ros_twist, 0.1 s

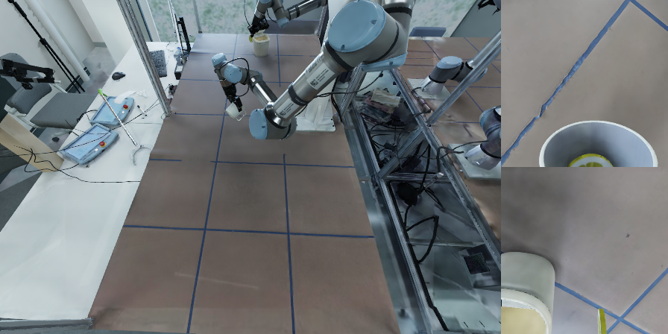R 431 -721 198, 30 -24 -92, 79 60 10, 4. L 500 72 131, -24 6 -97, -57 80 19, 81. Camera 376 1122 1023, 2 -57 -82, -100 -4 0

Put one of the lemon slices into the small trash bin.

right_twist: {linear: {x: -0.195, y: -0.101, z: 0.055}, angular: {x: 0.14, y: 0.28, z: -0.40}}
right_gripper: {position: 0.000}
left_twist: {linear: {x: 0.000, y: 0.000, z: 0.000}, angular: {x: 0.00, y: 0.00, z: 0.00}}
left_gripper: {position: 0.040}
